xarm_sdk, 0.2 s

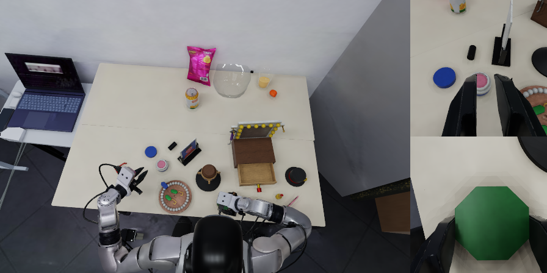R 179 -46 13, 12 49 -87, 98 -22 1, 60. L 257 284 173, 77 -47 -42, -52 -85 0, 16. Camera 56 42 1001, 40 2 -92, 7 -100 1
right.set_servo_cartesian([179.0, -45.8, 12.8, 179.5, -30.0, 77.4])
right.set_gripper_position(616)
left.set_servo_cartesian([257.0, 283.7, 173.3, 179.8, -65.1, -31.3])
left.set_gripper_position(164)

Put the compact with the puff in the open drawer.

right.set_servo_cartesian([176.9, -46.4, 26.6, 179.9, -29.8, 77.3])
right.set_gripper_position(196)
left.set_servo_cartesian([257.0, 283.4, 173.4, 179.8, -65.1, -31.3])
left.set_gripper_position(180)
